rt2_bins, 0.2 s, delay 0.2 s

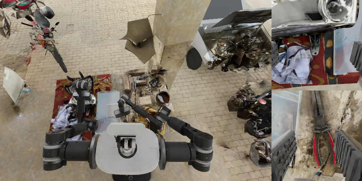R 378 81 92, -4 -1 -100, 34 -94 -1, 41. L 476 433 216, -3 2 -100, -1 -100 -2, 80. Camera -110 -32 1383, 52 -1 -85, 1 -100 1

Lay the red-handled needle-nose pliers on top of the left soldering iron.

0 129 128 124 128 126 132 122 128 128 128 128 128 128 0
